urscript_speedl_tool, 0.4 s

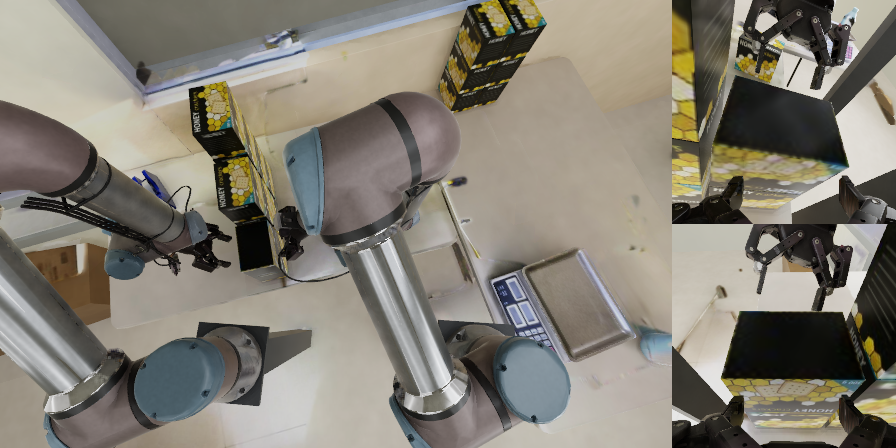R -213 939 235, -62 77 -14, -21 1 98, 88. L -359 939 200, 69 71 -12, 19 -34 -92, 88. Camera 1175, -4 96 29, 100 4 0

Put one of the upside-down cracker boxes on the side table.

speedl(in_tool([-0.023, 0.001, 0.050, 0.00, 0.00, 0.00]), a=5) # right
rq_move(0) # right
speedl(in_tool([-0.022, -0.017, 0.047, 0.00, 0.00, 0.00]), a=5) # left
rq_move(0) # left
